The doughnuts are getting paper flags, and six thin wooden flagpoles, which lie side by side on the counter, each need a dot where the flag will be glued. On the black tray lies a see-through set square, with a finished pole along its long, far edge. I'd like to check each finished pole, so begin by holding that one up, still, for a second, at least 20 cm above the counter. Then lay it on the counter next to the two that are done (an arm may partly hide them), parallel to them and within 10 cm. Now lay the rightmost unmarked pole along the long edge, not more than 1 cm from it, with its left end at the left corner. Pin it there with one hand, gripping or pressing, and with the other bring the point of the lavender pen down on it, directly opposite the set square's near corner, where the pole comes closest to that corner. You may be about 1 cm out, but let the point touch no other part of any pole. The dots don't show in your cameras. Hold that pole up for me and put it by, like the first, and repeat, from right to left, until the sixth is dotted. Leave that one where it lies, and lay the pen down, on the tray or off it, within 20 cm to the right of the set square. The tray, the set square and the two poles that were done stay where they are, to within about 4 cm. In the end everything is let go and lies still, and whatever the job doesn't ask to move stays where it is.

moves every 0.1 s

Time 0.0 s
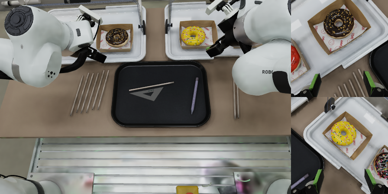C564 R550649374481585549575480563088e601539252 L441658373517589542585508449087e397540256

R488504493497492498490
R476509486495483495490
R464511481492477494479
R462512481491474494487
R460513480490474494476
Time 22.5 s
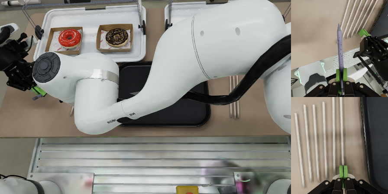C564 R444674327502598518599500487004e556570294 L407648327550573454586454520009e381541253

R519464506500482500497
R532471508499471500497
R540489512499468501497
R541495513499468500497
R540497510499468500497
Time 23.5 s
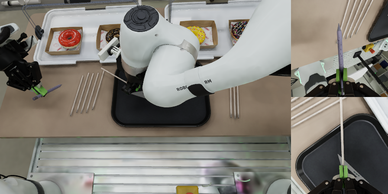C564 R481664340485598509551500586004e587549288 L407648327550573454586454520009e381541253

R539498511500468500497 L516500498500500498491
R538498510499468500497 L532501496499499497491
R540499511499468500497 L551502494498498495491
R540499510499468500497e520495494 L558501493498498494491
R538507509499475500497e518498499 L562501492498498493491
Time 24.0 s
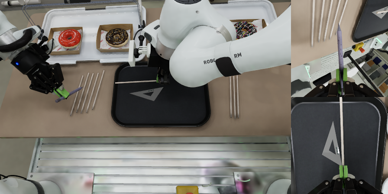C564 R502665347483599499494500600004e598546285 L429648324557567453582447523009e382541253

R537514510499482500497 L562501493498497493491
R524521505500491500497 L562501493498497493491
R511522503 L562502493498497493491
R501517499 L563502494497497493491
R499511500 L563503495497497493491
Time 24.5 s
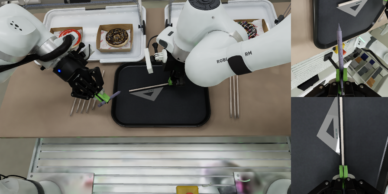C564 R510674348483598497483500599004e603548289 L462648319568556453572438530009e387540258

R500505501 L558506506499498495491
R501504500 L553510517500499497491
L537511521
R500502499 L525511518
R500502499 L512508511
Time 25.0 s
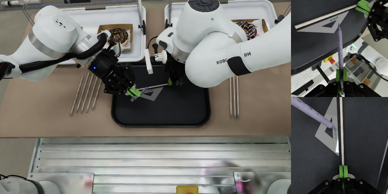C564 R510675349483598497483500599004e603549290 L483653326570553453570436531009e401542271

R501502499 L507507506
R501502498 L504504502
R501502498
R501502498
R501502499
R501502498
R501502498
R501502498
R501502498
R501502498
R501502498
R501502498
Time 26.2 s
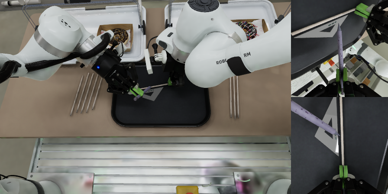C564 R510675349483598497483500599004e602549290 L484655327571553453570435532009e403543273

R501502498
R501502498
R501502498 L499503501
R501502498 L499506502
R501502499 L500508502
R501502498 L501507503
R501502498 L501505503
R501502498 L501505502
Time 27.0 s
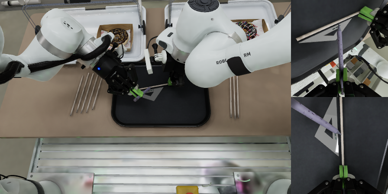C564 R510675349483598497483500599004e602549290 L484658328570553453570436531009e405543274

R501502498 L501503501
R501502498 L501502501
R501502498 L501501501
R501502498 L501501501
R501502498
R501502498
R502502498
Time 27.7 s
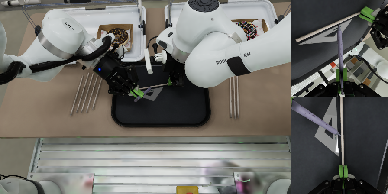C564 R510675349482598497483500599004e602549290 L484658328570553453570436531009e406543275

R502502498
R502502498
R502502498
R502502498
R502502498
R502502498
R502502498
R502502498
R502502498
R502502498
R502502498 L500498500
R502502498 L499496500
R502502498 L499495501
R502502498 L499496500
R502502498 L499499498
R502502498 L499500498
R502502498 L499500498
R502502498 L500500498
R502502498 L500500498
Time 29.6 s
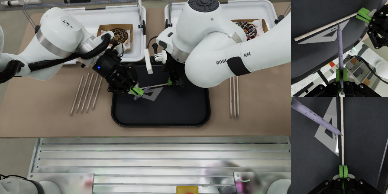C564 R510675349482598497483500599004e602549290 L484657329571553453569435531009e405543274

R502502498
R502502498
R502502498
R502502498
R502502498
R502502498
R502502498
R502502498
R502501498 L500499499
R502499498 L500498498
R501499497 L500498498
R500500497500498499497 L500499497
L500500498
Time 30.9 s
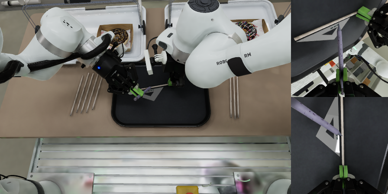C564 R510675348483598497482500598004e603549290 L484657328570553453570436531009e405543274

R500501499
hold
R501502499
R501502499
R501502499
R501502499
R501502499
R501502499
R501502499
R501502499
R501502499
R501502499
R501502499
R501502499
R501502499
R501502499
R501502499 L499502500
R501502499 L499503500
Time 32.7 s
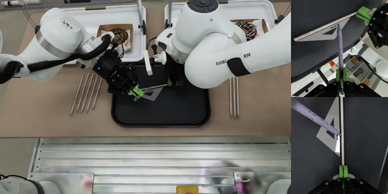C564 R510675348483598497481500598004e602549290 L484657328570553453570436532009e404543274

R501502499 L499505500
R501502499 L500505501
R501502499 L500504501
R501502499 L500502501
R501502499 L500502501
R501502499 L500502501
R501502499 L500502501
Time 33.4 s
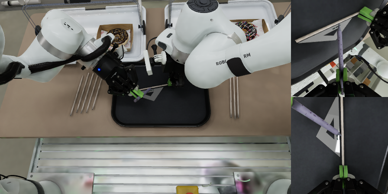C564 R510675348483598497482500598004e602549290 L484658327571553453569435532009e405543274

R501502499
R501502499
R501502499
R501502499
R501502499
R501502499
R501502499
R502502499
R502502499
R502502499
R502502499
R502502499
R501502499 L495489494
R502502498 L490478488
R506487497499503500497 L472472474500500501491
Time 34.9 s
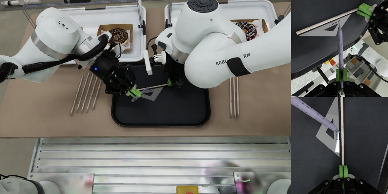C564 R510675348483598497483500598004e603548289 L481654325570554454570436531009e400542270

R511471496499506500497 L458475465500501502491
R514464495500510499497 L444487478501502504491
R515470490500514498497 L466493493500502503491
R519467486500519500497 L464497502500502504491
R518471491500515500497 L481499498500502502491
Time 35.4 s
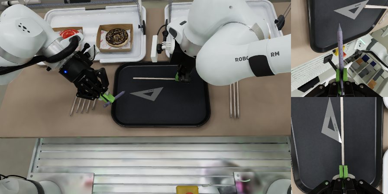C564 R517659345482598501507500600004e612543275 L460650321566560454574440529009e386540258

R524460487500519500497 L461495500500501503491
R528456481500528499497 L449495499501503504491
R533444477502530499497 L435495504501503506491
R538446477501530499497 L437494502501503505491
R533453480500528498497 L440497502501503506491
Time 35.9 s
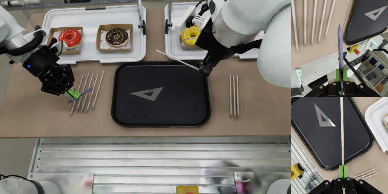C564 R533634335484598510556501583004e639548262 L431649324559567455581446525009e382541253

R527456481500526498497 L441497503501503506491
R521468486500519499497e523512485 L441495503501503505491
R516476489500513499497e519512494 L444496503501503505491
R507491494499507499497 L458497501500503504491
R501498498 L469497499500502502491
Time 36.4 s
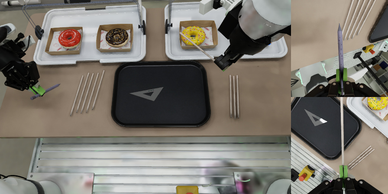C564 R541621330488598513576500565004e649553254 L403648328550574455586454521009e381541253

L487498498
Re502501504 L497498497
Re503502504 L502498496
L502498496
L501498496
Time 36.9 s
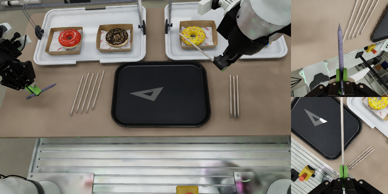C564 R540621330489599513576500565004e649553255 L401648328550574455586454520009e381541254

L501498496
L501499498
hold
hold
hold
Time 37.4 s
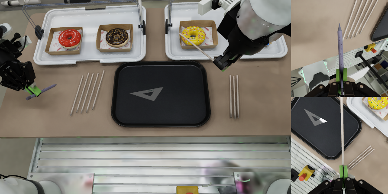C564 R541621330489599513576500565004e649553255 L401648327550574455586454520009e381541254

hold
hold
hold
hold
hold
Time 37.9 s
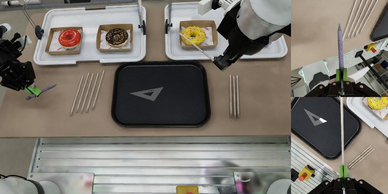C564 R541621330489599513576500565004e649553255 L401648327550574455586454520009e381541254

hold
hold
hold
hold
hold
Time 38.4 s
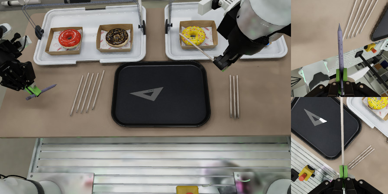C564 R541621330489599513576500565004e649553255 L401648327550574455586454520009e381541254

R507512496499508500497
R513524491498517500497
R519538486498524499497
R521542484498528500497e511508487
R522544484498529499497e511508492
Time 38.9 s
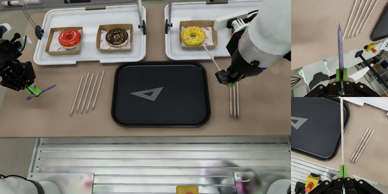C564 R549637324496599511596500529004e650553249 L401648327550574455586454520009e381541254

R520543484497528500497
R517545487497528500497
R515548490497529500497
R509548492499517500497e489492506
R504545495500506500497e490493516
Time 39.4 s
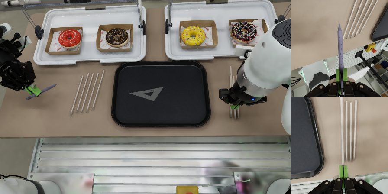C564 R557661318502600507599499486004e647552247 L401648327550574455586454520009e381541254

R500536498
R500528501
R499519501
R500515500
R500510500
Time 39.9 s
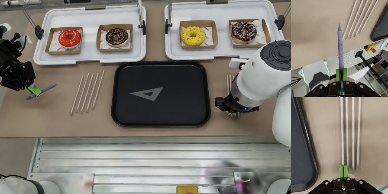C564 R557673318501600507599500485004e641548253 L401648327550574455586454520009e381541254

R500508500
R500505499500500500514e502501506
R500502499500500500511e505503505
R500500499499500501510
hold
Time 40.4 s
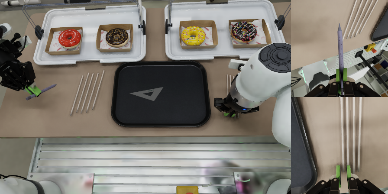C564 R557675318501600507599500485015e641548255 L401648327550574455586454520009e381541254

hold
hold
hold
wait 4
R498485500
R497471500
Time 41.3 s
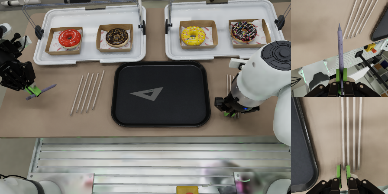C564 R557671318501600507599501485014e641548255 L401648327550574455586454520009e381541254

R479463501
R461468502501500499500
R440485503
R435498505502501498500e437476537
R435505507e432481530
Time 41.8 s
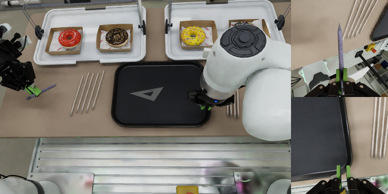C564 R532661319501600509599500485014e627544263 L401648327550574455586454520009e381541254

R435503506502501500500
R435501506
R434503505502500499500
R434503506
R435503507502501499500
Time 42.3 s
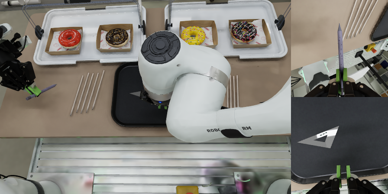C564 R498662321502599512599500485014e591542265 L401648327550574455586454520009e381541254

R435503507
R435502505502500500500
R434502505
R436502505501500499500e437532477
R435502505501501499500e438538479
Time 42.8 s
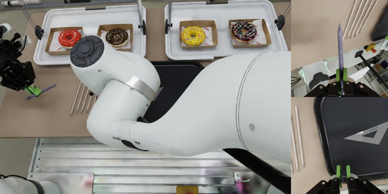C564 R464664324502599515599500484014e559553257 L401648327550574455586454520009e381541254

R433501504503500499500
R446502505
R456501507
R468499503
R476501500501500499500
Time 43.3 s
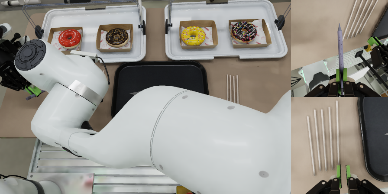C564 R441665326503599517599500484014e540569256 L401648327550574455586454520009e381541254

R489502500
R496501500
hold
hold
hold
hold
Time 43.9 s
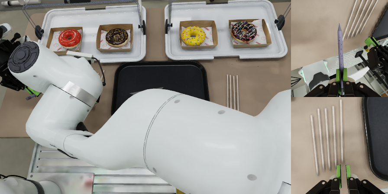C564 R439665326503598517599499484014e538572256 L401648327550574455586454520009e381541254

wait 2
R500511502
R500522504
R499525504
R499519503
R499510500
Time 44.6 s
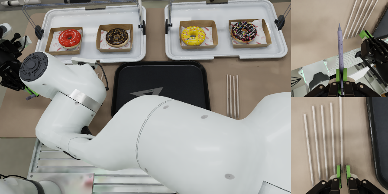C564 R439674327504598518599499484014e536575257 L401648327550574455586454520009e381541254

R499508500
R499506500
R499503500
R499501500
hold
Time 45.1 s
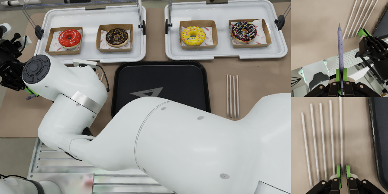C564 R439676327504598518599499484014e536575257 L401648327550574455586454520009e381541254

R499501500499500501486
R499501500499500501486
R500501500500500501488
hold
hold
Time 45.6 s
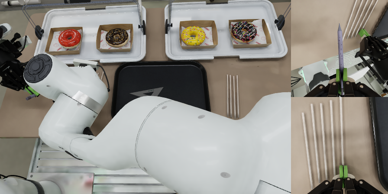C564 R439676327503598518599500484004e536574257 L401648327550574455586454520009e381541254

hold
hold
R503485501500498500497
R506469501500495499497
R520464506500482500497
R532472510499471500497
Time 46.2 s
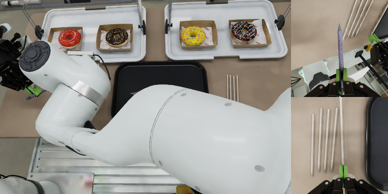C564 R444665328500598517600499503004e542567257 L401648327550574455586454520009e381541254

R542490514500468501497
R541495514500467501497
R540499512500467501497e533474506
R541499514500467501497e532478508
R540499513500468501497
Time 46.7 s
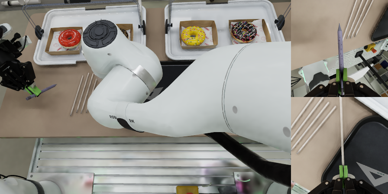C564 R466664335490599514579499562004e560552261 L401648327550574455586454520009e381541254

R540498512499468501497
R541497514499468501497 L514500498499500499491
R540498514500468501497 L529500496498499497491
R539499513500468501497 L546501494498498495491
R539499512499468501497 L552502495499498494491
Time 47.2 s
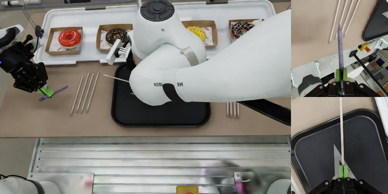C564 R488664341485599505528499596004e576545267 L415648325555570454583450522009e381541253

R540498513499467501497 L557502493498498494491
R540498513499468501497 L559502494498498494491
R540506513500476501497 L559503494498497494491
R539513513500483501497 L558503494498497494491
R525520509500492501497 L558502494498498494491
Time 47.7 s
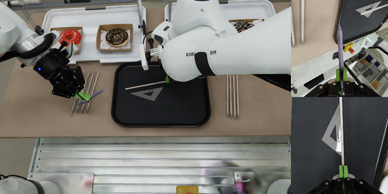C564 R509668347484599497483501599004e584543269 L446649321564561453576441528009e383541255

R510521505 L558502495498498494491
R500518503 L558503497498498493491
R499513503 L558505499498497493491
R498503502e492502497 L552509510499498496491
R499501502e494501497 L546511520
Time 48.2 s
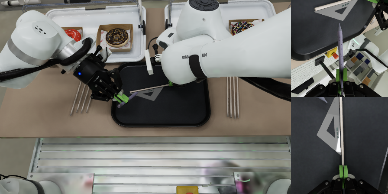C564 R511675348483599497483501598004e579545270 L475651321571553454570436532009e392541264

R499501501 L531511522
R500501502 L520510516
R501501502 L509508509
R501501502 L507507506
R501501502 L504505502
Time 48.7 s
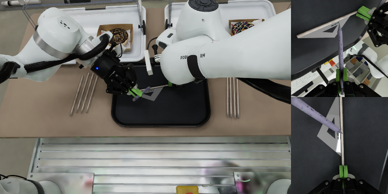C564 R510675348483598497483501598004e578545269 L483656327571553454570436532009e403542273

R501501502 L502501501
R501501502
R500501502
R500501502
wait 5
L500504500
L500506500
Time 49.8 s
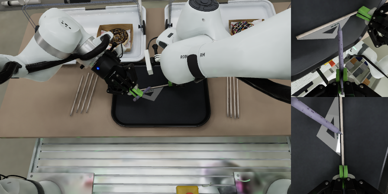C564 R511675348483598497483500598004e578545270 L484657327571553453569436532009e404543273

L500507500
L500505500
L500503500
hold
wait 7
L495489494
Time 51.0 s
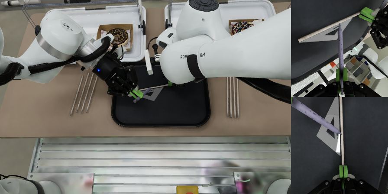C564 R511675348483598497483500598004e580545269 L484658327571553453569436532009e403543272

L489478487
R505486500500503500497 L469471475500501501491
R510471498500506500497 L453474469500501502491
R517454491500515500497 L440486483501501504491
R515466490500514500497 L465493496
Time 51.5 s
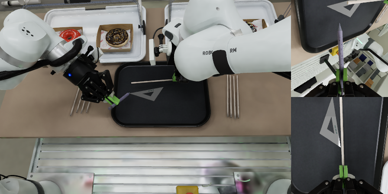C564 R515664347482598499497501600004e594542268 L464649318568557454572438531009e386540258

R518467488501517500497 L462497505500502503491
R511479493500514499497 L479499501500503502491
R520462487501518500497 L458494504501501503491
R529454483500527500497e567506481 L447494503502502505491
R535442477501530500497e577511472 L432494506501502506491
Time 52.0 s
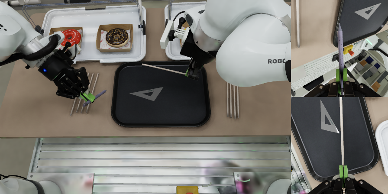C564 R525645340483598506536501593004e620542262 L442650322562564454578444527009e382541254

R536443476500531500497 L432493505501503505491
R531451481501529499497 L437495506501503505491
R526456482501526499497 L437495506501503505491
R521467487501519500497e533516492 L437496505501503505491
R517475491500514500497e530516504 L439496506502503506491
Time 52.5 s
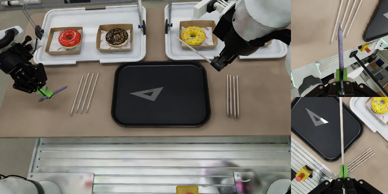C564 R540623330488598513574500567004e642549248 L408649326553571454585451522009e381541253

R506489495500507500497 L453496504501502504491
R502495500 L465496502500501503491
Re504502507 L484497500
R501499502e505503507 L496497499
R501498501 L501497498
